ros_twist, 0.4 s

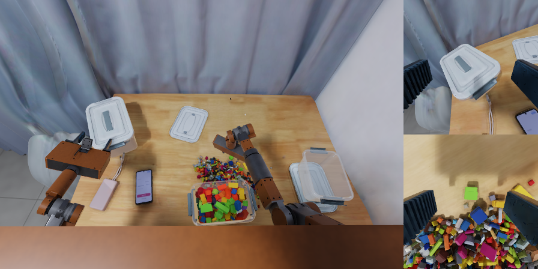R 530 -149 65, 26 -15 -95, -50 -86 0, 73. L 460 400 313, 93 2 -37, -11 -94 -33, 88. Base. Camera 64 -2 920, 57 0 -82, 0 -100 0

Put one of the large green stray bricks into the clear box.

right_twist: {linear: {x: 0.009, y: -0.010, z: -0.047}, angular: {x: -0.10, y: -0.16, z: -0.09}}
right_gripper: {position: 0.036}
left_twist: {linear: {x: 0.000, y: 0.000, z: 0.000}, angular: {x: 0.00, y: 0.00, z: 0.00}}
left_gripper: {position: 0.088}
cmd_vel: {linear: {x: 0.000, y: 0.000}, angular: {z: 0.000}}
